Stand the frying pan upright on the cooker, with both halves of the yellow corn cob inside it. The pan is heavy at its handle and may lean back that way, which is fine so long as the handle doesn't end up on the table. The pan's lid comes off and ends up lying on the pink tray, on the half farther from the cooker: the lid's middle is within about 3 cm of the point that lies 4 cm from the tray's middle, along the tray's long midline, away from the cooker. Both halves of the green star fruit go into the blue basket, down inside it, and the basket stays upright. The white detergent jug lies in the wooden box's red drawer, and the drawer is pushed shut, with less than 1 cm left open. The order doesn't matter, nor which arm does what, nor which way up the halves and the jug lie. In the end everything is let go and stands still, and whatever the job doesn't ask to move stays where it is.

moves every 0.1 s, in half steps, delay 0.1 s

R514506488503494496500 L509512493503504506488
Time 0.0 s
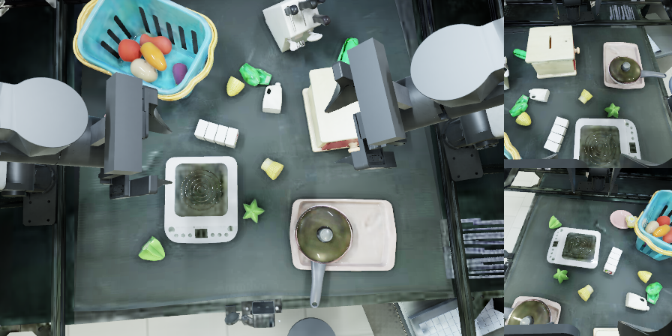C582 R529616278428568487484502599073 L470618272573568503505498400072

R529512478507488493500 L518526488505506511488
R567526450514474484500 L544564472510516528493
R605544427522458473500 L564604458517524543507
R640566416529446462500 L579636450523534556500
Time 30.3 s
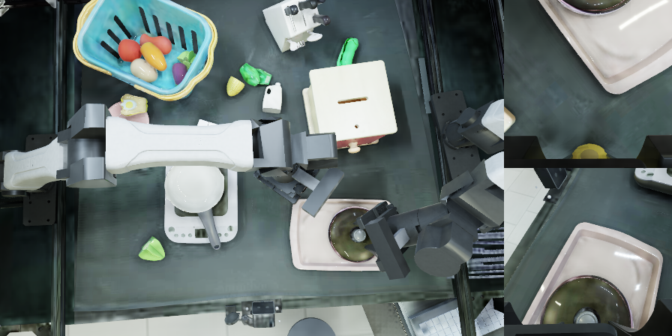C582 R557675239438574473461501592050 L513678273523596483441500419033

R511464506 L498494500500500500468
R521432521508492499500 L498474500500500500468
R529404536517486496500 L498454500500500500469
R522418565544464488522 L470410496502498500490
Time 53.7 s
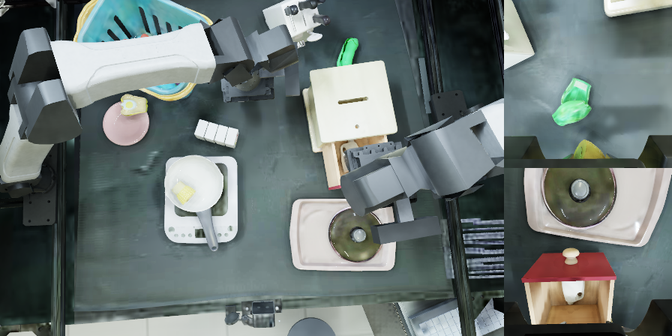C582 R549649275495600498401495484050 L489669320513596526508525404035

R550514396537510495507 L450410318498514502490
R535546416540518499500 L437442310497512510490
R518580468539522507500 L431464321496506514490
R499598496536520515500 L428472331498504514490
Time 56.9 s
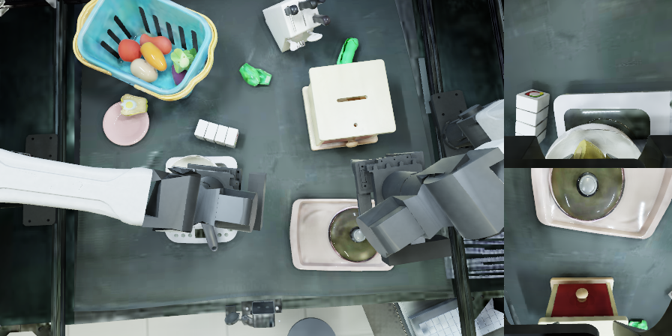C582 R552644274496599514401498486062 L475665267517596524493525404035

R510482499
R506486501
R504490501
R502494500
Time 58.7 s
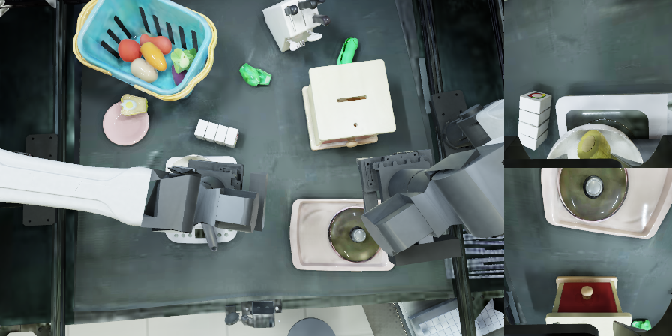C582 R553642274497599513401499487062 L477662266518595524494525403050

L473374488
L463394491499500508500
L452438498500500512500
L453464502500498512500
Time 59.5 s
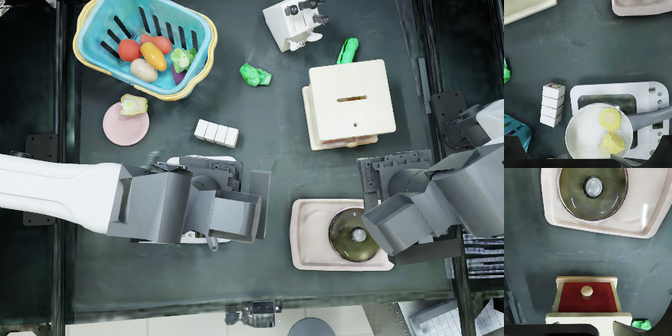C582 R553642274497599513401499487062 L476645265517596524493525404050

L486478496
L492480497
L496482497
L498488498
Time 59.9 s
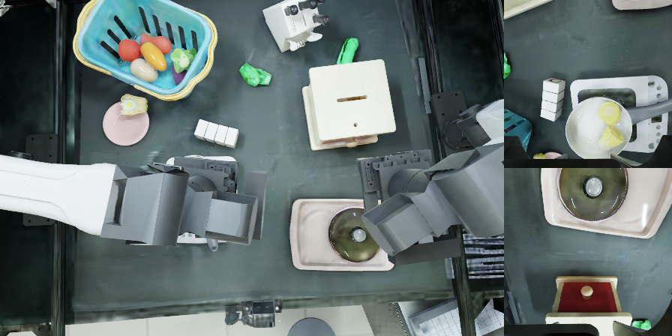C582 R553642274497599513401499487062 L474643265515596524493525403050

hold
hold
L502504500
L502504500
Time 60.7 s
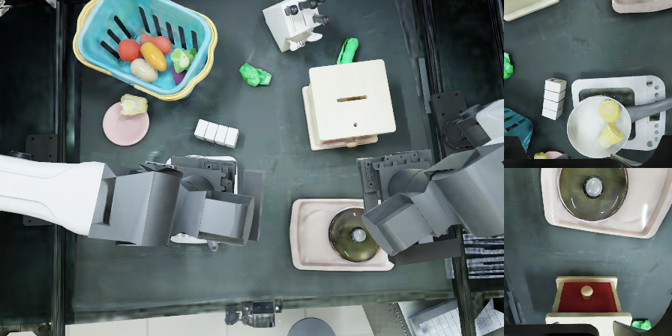C582 R553642274497599513401499487062 L474642265517596524494525403050

L502504500
L502504500
L502504500
L502504500
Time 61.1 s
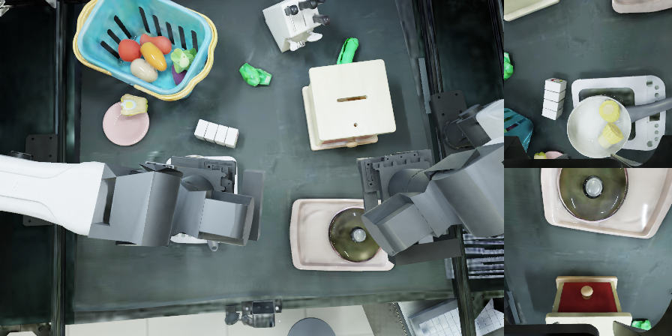C582 R553642274497599513401499487062 L474642265517596524494525403050

L502504500
L502504500
L502504500
L502504500
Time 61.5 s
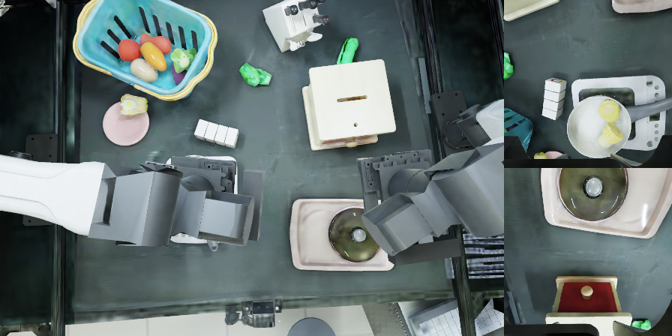C582 R553642274497599513401499487062 L474642265517596524494525403050

L502504500
L502504500
L502504500
L502504500
done
